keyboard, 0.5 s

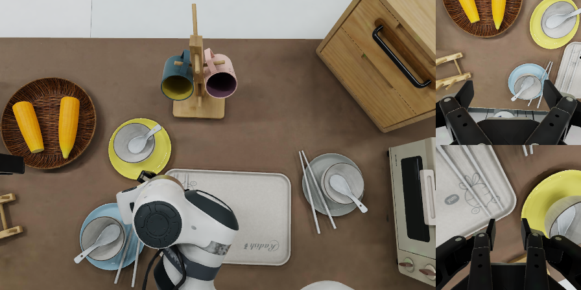R -113 784 19, -9 98 19, -86 -17 48, 36. L -379 537 36, 0 100 0, 100 0 6, 88. Camera 904, 2 99 15, 100 -2 0

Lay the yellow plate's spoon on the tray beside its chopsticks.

R> a20 r12 w105 i10 e15 l1 x1
